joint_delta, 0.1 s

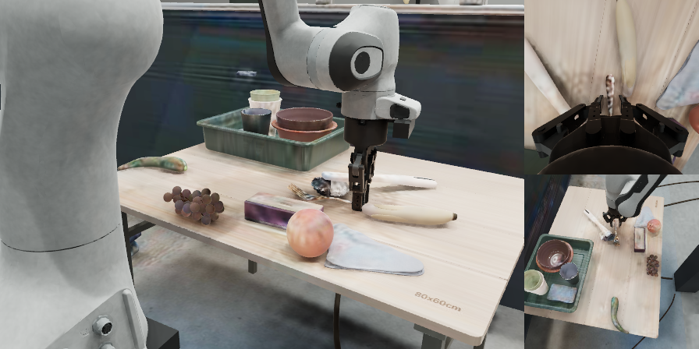R joints -4 28 -9 -128 9 155 18, 523 -135 20, -1 -1 -100, -99 -12 1, 31. Camera -266 -377 363, 81 47 -35, 50 -87 0

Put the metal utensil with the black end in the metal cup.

R490508509506511503488501
